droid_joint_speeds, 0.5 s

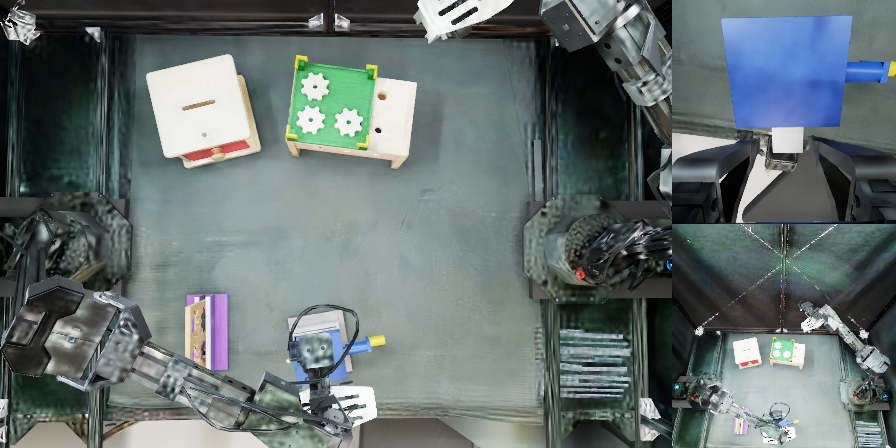R joints -46 8 -23 4 94 13, 288 -153 301, 8 15 -98, -54 83 9, 0. L joints -26 35 -31 -1 85 -126, -239 6 121, -1 1 -100, 15 -99 -1, 45. Camera -2 2 884, 6 -2 -100, 0 -100 2

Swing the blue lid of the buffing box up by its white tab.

[0.00, 0.00, 0.00, 0.00, 0.00, 0.00, 1.00, 0.00, 0.00, -0.03, 0.00, 0.03, 0.00, 0.29]
